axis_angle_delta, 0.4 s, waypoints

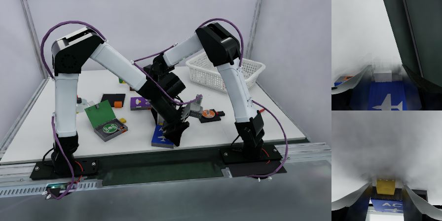R 207 -26 12, -17 5 -98, -24 -97 0, 45. L 93 -76 22, -16 -60 -78, -97 26 1, 46. Camera -575 52 607, 82 -9 -56, -11 -99 0

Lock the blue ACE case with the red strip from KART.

right position: -0.3 -0.4 2.3; rotation: -0.63 0.78 -0.02 0.8; gripper: 4.6
left position: -0.1 0.6 3.5; rotation: 0.95 -0.17 -0.26 0.1; gripper: 4.6
